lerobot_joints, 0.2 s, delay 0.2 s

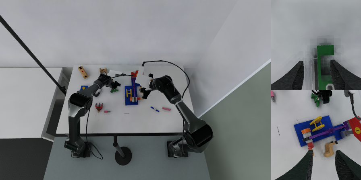R joints 29 85 -82 11 60 -52, 304 -86 271, 37 40 -84, 92 -28 28, 34. L joints -21 122 -87 0 37 -10, 463 131 35, 34 -7 -94, -19 -98 0, 40. Camera -120 -36 980, 50 -1 -87, 0 -100 1
{"right_j1.pos": 29.3, "right_j2.pos": 84.7, "right_j3.pos": -81.6, "right_j4.pos": 10.5, "right_j5.pos": 60.4, "right_j6.pos": -51.7, "right_grip.pos": 37, "left_j1.pos": -21.4, "left_j2.pos": 121.7, "left_j3.pos": -86.6, "left_j4.pos": 0.4, "left_j5.pos": 36.8, "left_j6.pos": -9.7, "left_grip.pos": 43}

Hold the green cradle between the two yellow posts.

{"right_j1.pos": 29.3, "right_j2.pos": 84.7, "right_j3.pos": -81.6, "right_j4.pos": 10.5, "right_j5.pos": 60.4, "right_j6.pos": -51.7, "right_grip.pos": 37, "left_j1.pos": -21.1, "left_j2.pos": 123.7, "left_j3.pos": -87.0, "left_j4.pos": -0.5, "left_j5.pos": 35.6, "left_j6.pos": -9.2, "left_grip.pos": 43}
